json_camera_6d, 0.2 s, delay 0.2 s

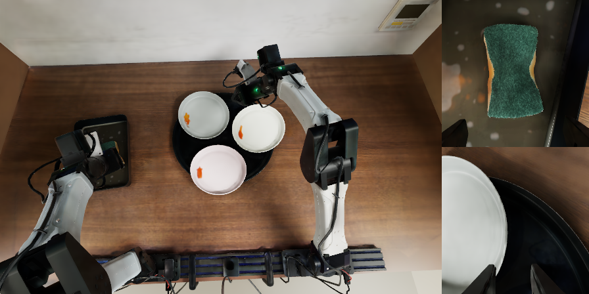R 56 -173 830, -56 7 82, 72 -44 53, 26. L -357 46 751, -18 -7 98, 91 -40 14, 69. Camera 794, 0 -36 -93
{"right": {"position": [0.056, -0.173, 0.830], "rotation": [-0.401, -0.896, -0.192, 0.724, -0.438, 0.533], "gripper": 0.026}, "left": {"position": [-0.357, 0.046, 0.751], "rotation": [-0.379, -0.915, -0.138, 0.907, -0.397, 0.138], "gripper": 0.069}}

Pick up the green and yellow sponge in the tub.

{"right": {"position": [0.047, -0.175, 0.828], "rotation": [-0.401, -0.893, -0.206, 0.704, -0.444, 0.554], "gripper": 0.026}, "left": {"position": [-0.357, 0.047, 0.751], "rotation": [-0.381, -0.914, -0.139, 0.906, -0.399, 0.139], "gripper": 0.069}}
